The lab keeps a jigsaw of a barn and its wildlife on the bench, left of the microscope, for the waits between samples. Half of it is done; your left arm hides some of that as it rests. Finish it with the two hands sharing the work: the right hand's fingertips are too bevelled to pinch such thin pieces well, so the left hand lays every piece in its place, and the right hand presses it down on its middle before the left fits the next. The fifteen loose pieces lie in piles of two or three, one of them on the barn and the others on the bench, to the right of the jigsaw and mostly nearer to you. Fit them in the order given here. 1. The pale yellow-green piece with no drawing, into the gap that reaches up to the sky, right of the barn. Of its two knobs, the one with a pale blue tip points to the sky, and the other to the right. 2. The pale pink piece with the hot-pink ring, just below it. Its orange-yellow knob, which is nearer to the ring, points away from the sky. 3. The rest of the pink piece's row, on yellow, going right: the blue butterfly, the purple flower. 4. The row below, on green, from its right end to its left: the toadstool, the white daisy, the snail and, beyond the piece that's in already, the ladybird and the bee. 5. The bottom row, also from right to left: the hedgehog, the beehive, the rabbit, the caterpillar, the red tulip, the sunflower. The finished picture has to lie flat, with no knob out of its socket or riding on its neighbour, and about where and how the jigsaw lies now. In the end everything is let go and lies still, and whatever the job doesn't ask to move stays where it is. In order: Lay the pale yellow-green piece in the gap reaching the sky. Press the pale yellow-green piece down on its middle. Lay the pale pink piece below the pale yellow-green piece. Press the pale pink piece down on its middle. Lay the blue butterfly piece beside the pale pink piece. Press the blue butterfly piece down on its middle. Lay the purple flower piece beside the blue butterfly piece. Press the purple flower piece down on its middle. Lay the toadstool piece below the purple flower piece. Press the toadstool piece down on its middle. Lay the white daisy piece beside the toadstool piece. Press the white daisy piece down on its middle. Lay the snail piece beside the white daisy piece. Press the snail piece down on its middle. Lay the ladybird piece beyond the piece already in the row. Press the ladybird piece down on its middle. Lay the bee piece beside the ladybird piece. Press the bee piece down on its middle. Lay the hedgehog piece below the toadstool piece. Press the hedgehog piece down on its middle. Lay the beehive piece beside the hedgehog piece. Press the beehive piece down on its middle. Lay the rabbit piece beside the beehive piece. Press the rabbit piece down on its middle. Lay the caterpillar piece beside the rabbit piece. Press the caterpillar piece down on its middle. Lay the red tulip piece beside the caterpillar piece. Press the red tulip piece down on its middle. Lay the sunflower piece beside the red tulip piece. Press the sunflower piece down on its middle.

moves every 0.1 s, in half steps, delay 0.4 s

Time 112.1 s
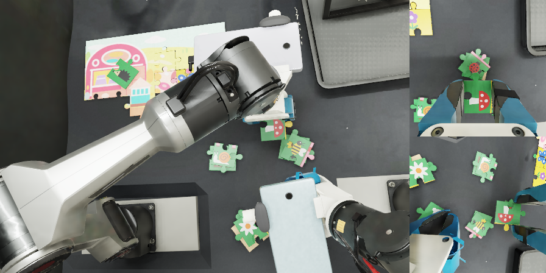C575 R508667264463588529484463592000 L499660296511598517599488509040

R473518464451532509500 L445504535498410480500
R443502471445540522500 L443506534498410480500
R420486483446546533500 L443506531497410482500
R401464516453552544500 L443510528497410482500
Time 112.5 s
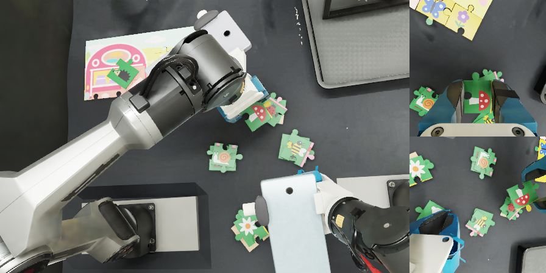C575 R509669265465590527489468594000 L489659301508598520581482556040

R390448544462556552500 L441512527497410482500
R399436577474556554500 L451516521496424486500
R410430599482556553500 L461518519495436491500
R431434604491550545500 L482522516493462496500
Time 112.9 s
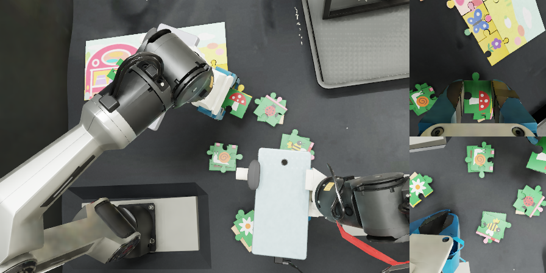C575 R503671262461592510515495599000 L478661305505597522541478589040

R450440601495544537500 L495530512489480501500
R466452581500534528500 L504532508486492504500
R476460566502526523500 L508526506486498504500
R481470541502516517500 L512518505490500502500
